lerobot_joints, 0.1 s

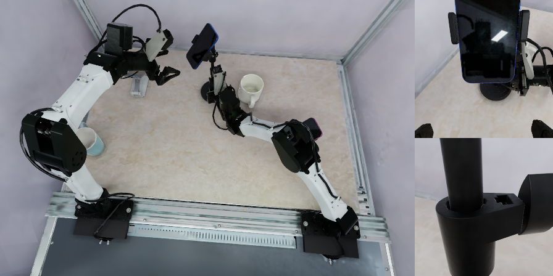R joints 46 152 106 39 23 0, 534 49 86, 92 38 -11, 39 -92 3, 16. L joints -12 106 94 -28 37 29, 474 194 252, 46 -72 -52, -85 -53 -3, 91. Camera -39 38 883, 36 2 -93, 7 -100 1
{"right_j1.pos": 45.7, "right_j2.pos": 152.4, "right_j3.pos": 106.4, "right_j4.pos": 39.2, "right_j5.pos": 22.6, "right_j6.pos": 0.4, "right_grip.pos": 17, "left_j1.pos": -12.3, "left_j2.pos": 105.9, "left_j3.pos": 94.3, "left_j4.pos": -28.2, "left_j5.pos": 37.0, "left_j6.pos": 29.2, "left_grip.pos": 99}

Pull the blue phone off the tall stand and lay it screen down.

{"right_j1.pos": 45.5, "right_j2.pos": 153.5, "right_j3.pos": 106.2, "right_j4.pos": 50.4, "right_j5.pos": 23.3, "right_j6.pos": 0.5, "right_grip.pos": 0, "left_j1.pos": -13.9, "left_j2.pos": 106.3, "left_j3.pos": 96.1, "left_j4.pos": -24.9, "left_j5.pos": 39.8, "left_j6.pos": 29.7, "left_grip.pos": 100}
